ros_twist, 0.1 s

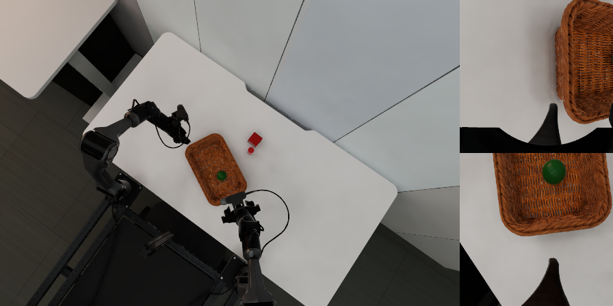R 209 -127 180, 22 28 -94, 79 -61 0, 64. L 327 215 123, 6 -58 -81, -41 -75 51, 49. Camera 213 -84 1403, 12 8 -99, 55 -83 0

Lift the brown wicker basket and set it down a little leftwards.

right_twist: {linear: {x: 0.000, y: 0.000, z: 0.000}, angular: {x: 0.00, y: 0.00, z: 0.00}}
right_gripper: {position: 0.065}
left_twist: {linear: {x: -0.006, y: -0.004, z: 0.001}, angular: {x: 0.00, y: 0.00, z: 0.00}}
left_gripper: {position: 0.050}
